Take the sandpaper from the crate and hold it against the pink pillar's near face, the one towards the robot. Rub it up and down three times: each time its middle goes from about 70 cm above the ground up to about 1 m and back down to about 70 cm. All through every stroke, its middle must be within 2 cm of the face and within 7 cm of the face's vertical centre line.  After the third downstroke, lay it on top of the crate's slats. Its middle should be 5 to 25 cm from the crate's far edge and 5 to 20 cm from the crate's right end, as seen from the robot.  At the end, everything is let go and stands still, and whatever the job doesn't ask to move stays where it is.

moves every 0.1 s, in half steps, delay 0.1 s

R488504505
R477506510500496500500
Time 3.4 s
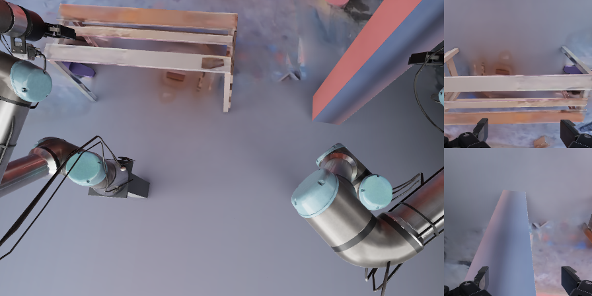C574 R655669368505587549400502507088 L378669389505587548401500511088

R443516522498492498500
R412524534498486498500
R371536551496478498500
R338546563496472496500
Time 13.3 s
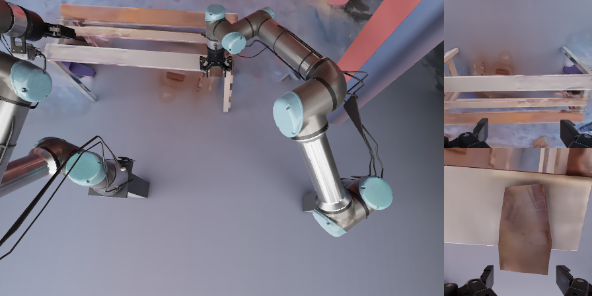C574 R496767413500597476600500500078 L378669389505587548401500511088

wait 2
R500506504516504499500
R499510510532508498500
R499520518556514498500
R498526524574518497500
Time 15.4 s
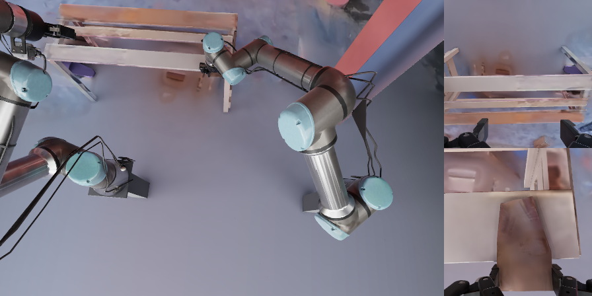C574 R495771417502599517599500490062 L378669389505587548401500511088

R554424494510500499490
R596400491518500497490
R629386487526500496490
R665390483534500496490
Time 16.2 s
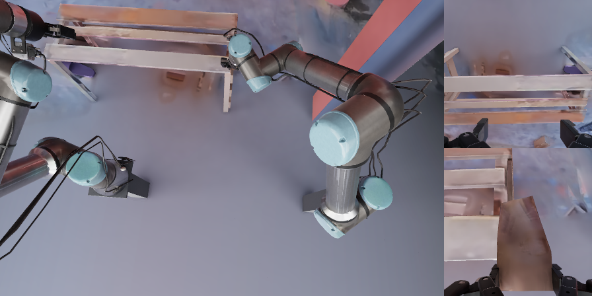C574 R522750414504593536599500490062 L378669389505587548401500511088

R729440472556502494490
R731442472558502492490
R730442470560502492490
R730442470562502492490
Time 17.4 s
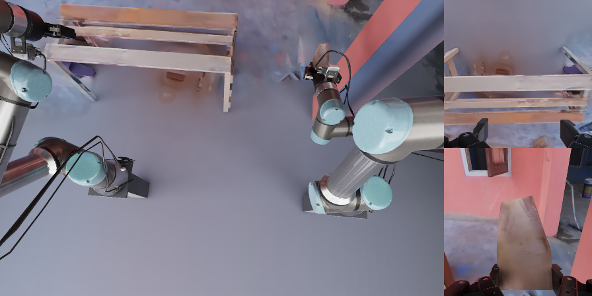C574 R605730406510542590599501488062 L378669389505587548401500511088

R728458470555502490490
R729462472551502490490
R729468472547502491490
R715476475541500491490
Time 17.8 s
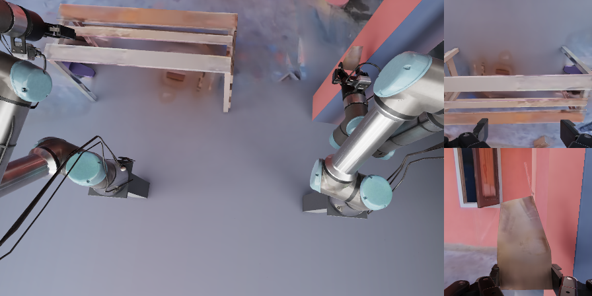C574 R633725403512520597599501488062 L378669389505587548401500511088

R703482478536500494490
R675490482528500494490
R651494484522500496490
R615500488514500497490
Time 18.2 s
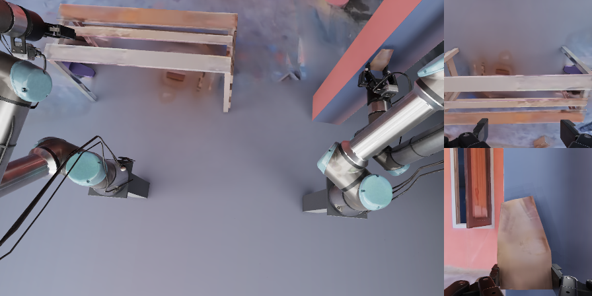C574 R658722401513503599599501487062 L378669389505587548401500511088

R586502492508500497490
R556502494
R534502498
R518502499
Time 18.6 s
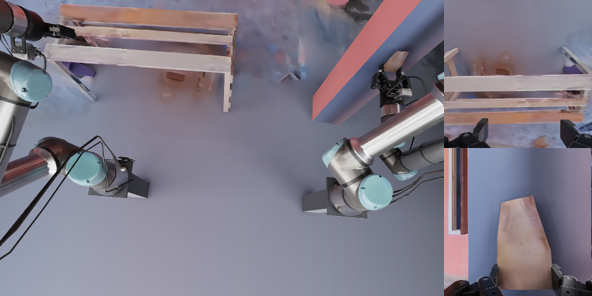C574 R669721400513498599599500487062 L378669389505587548401500511088

R510502499
R506502500
R504502500
hold
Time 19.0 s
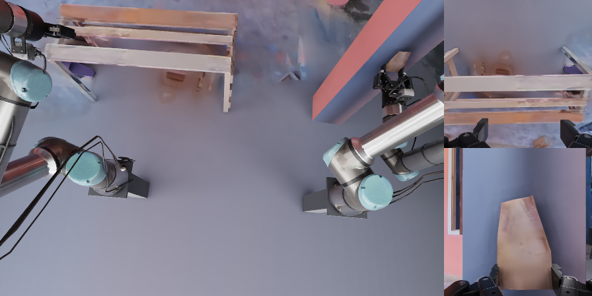C574 R671721400513498599599500487062 L378669389505587548401500511088

hold
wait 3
R499504512490500503490
R500504522480500503490
R500504526476500504490
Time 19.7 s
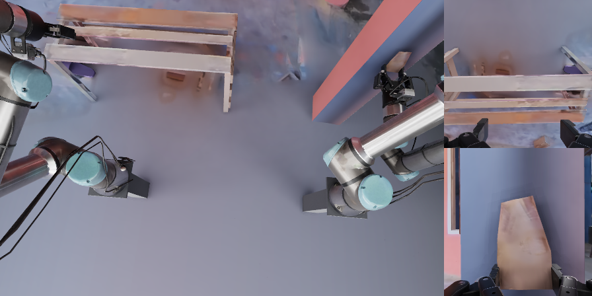C574 R671722400513500599599500487062 L378669389505587548401500511088

R500504526476500502490
R499482516482500501490
R499458510488500501490
R498414502494500500490
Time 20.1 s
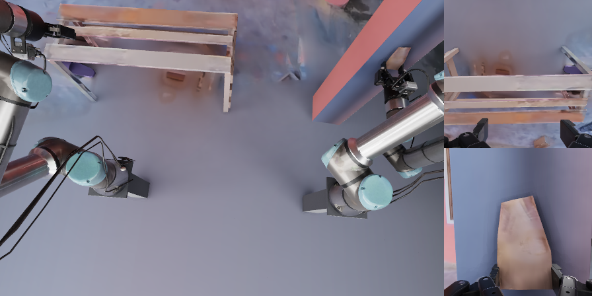C574 R672722403513509599599501487062 L378669389505587548401500511088

R498378498
R496334496
R496302494
R496274494
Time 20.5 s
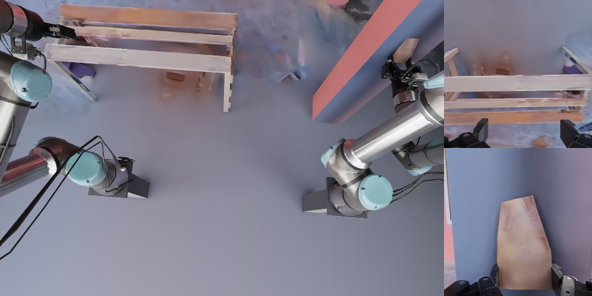C574 R672709404512511599599501487062 L378669389505587548401500511088

R496254494
R494248496
R494244496
R492262499
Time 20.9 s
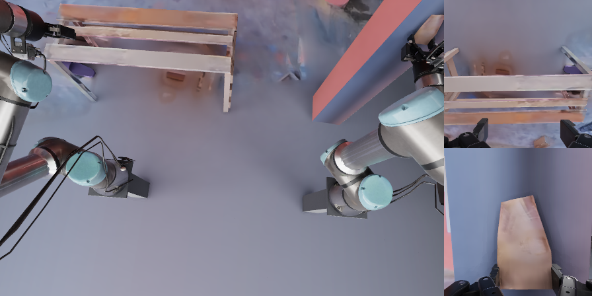C574 R672681404512511599599501487062 L378669389505587548401500511088

R492278499
R492316499
R492350501498500498490
R494418498
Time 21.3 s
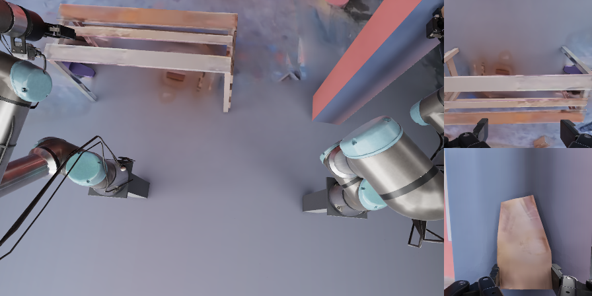C574 R672655404512511599599501487062 L378669389505587548401500511088

R496478498
R496548496
R496602494
R498656494
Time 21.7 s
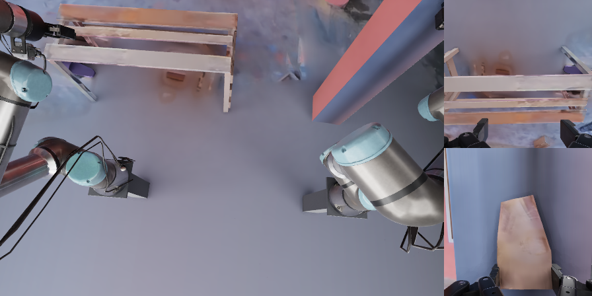C574 R672650404512512598599500487062 L378669389505587548401500511088

R498694494
R498722494
R496742494
R494748496
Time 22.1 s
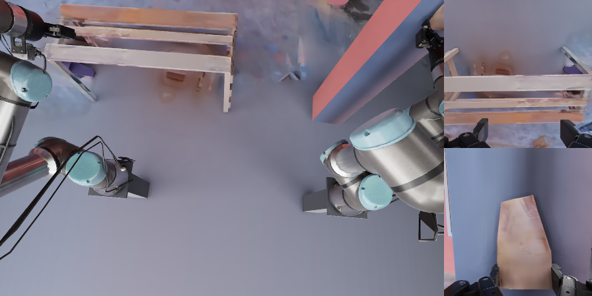C574 R672672404513512598599500487062 L378669389505587548401500511088

R494748496
R492730499
R492712499
R492674499
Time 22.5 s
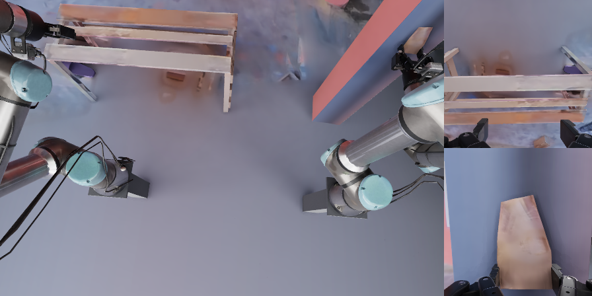C574 R672701404513512598599500487062 L378669389505587548401500511088

R492642501498500500490
R494596500
R494560500
R496532500
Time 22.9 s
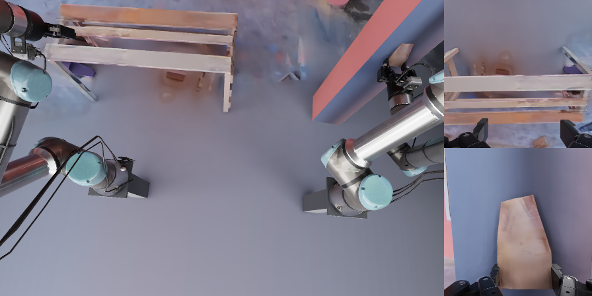C574 R672720404512513598599501487062 L378669389505587548401500511088

R498514500
R498506500
hold
hold
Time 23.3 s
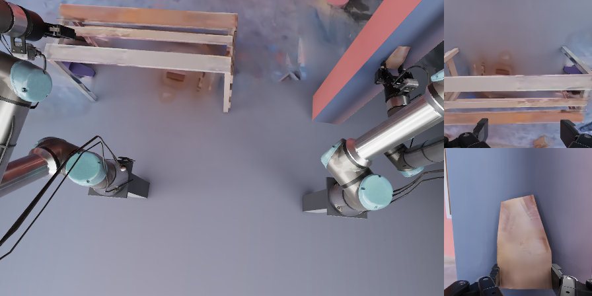C574 R671723404512513598599501487062 L378669389505587548401500511088

hold
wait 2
R500478498
R500456498
R500414496
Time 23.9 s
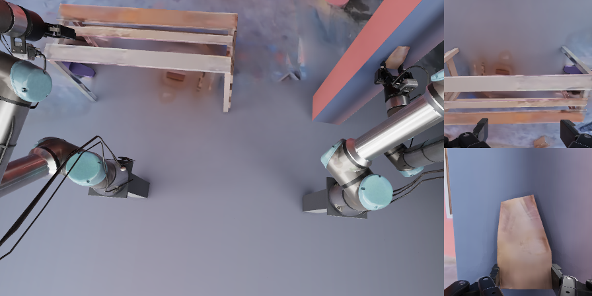C574 R671722404513513598599500487062 L378669389505587548401500511088

R500380494
R500336494
R498304494
R498274494
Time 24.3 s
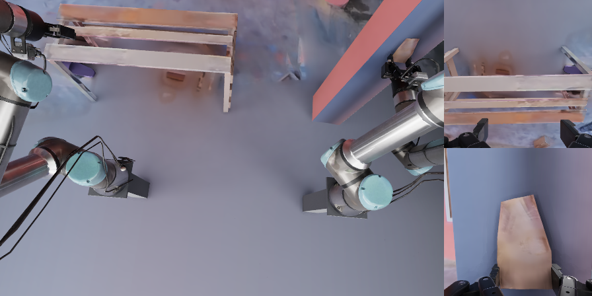C574 R672709404513513598599500487062 L378669389505587548401500511088

R496254494
R496248494
R494246496
R494264496
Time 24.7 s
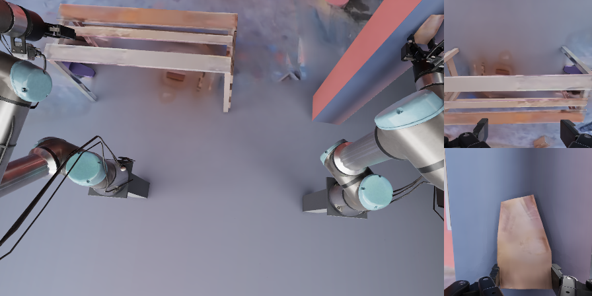C574 R672681404513513598599500487062 L378669389505587548401500511088

R494280498
R494318500498500500490
R496352500
R496422498
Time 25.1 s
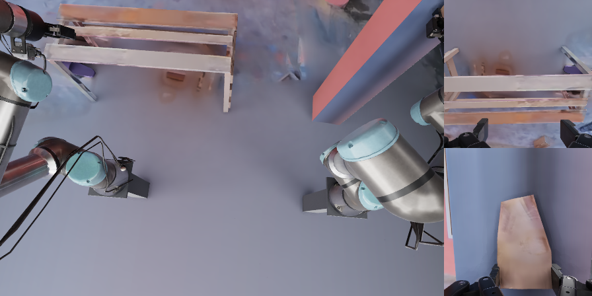C574 R672655404513513598599500487062 L378669389505587548401500511088

R496482498
R498552496
R498606496
R500660494
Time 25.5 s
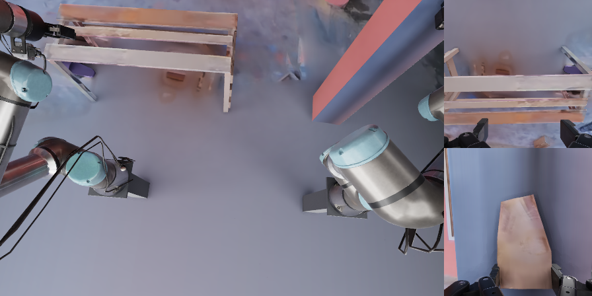C574 R671650404513514598599500487062 L378669389505587548401500511088

R500698494
R498728494
R498748494
R496754496
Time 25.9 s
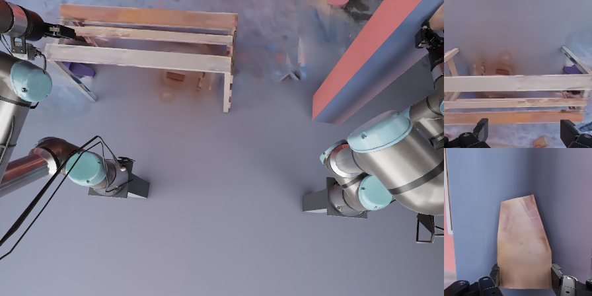C574 R672672404513514598599500487062 L378669389505587548401500511088

R494754496
R494736498498500500490
R494718498
R494680500
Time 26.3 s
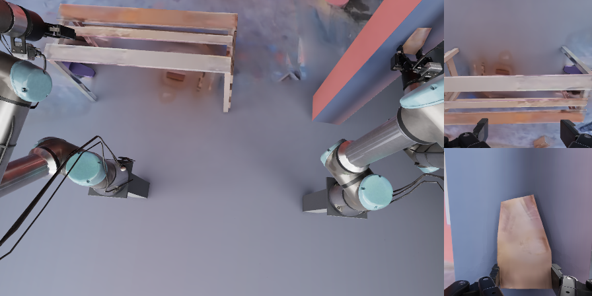C574 R672702404513514598599500487062 L378669389505587548401500511088

R494648500
R494578498
R496520496
R498448496
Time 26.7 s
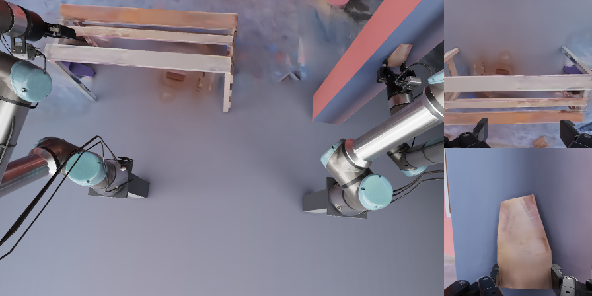C574 R672720404513514598599500487062 L378669389505587548401500511088

R498394494
R500340494
R498304494498500502490
R498272494
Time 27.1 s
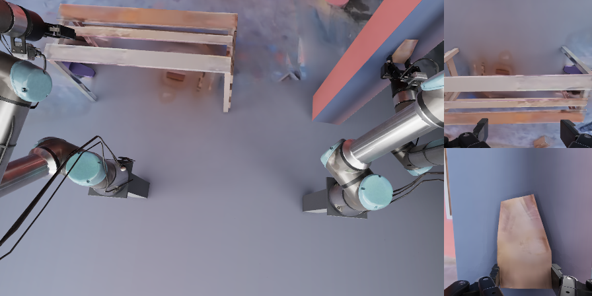C574 R671713404513515598599500487062 L378669389505587548401500511088

R496250494
R496242496
R494242496
R494258498
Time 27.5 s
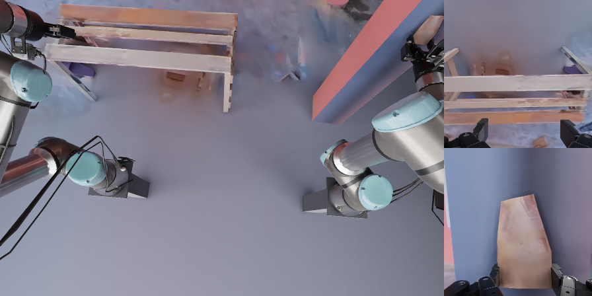C574 R672682404512515598599500487062 L378669389505587548401500511088

R494276498
R494316498
R494348500
R496420498
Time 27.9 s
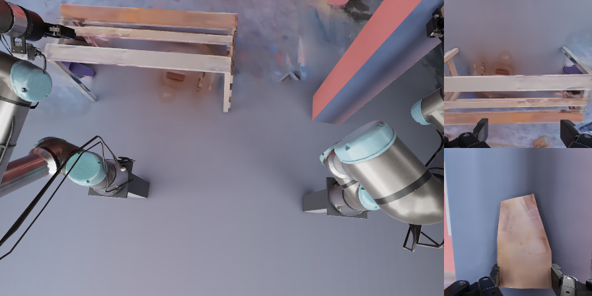C574 R672655404512515598599500487062 L378669389505587548401500511088

R496478498
R498550496
R498602496498500500490
R498658494
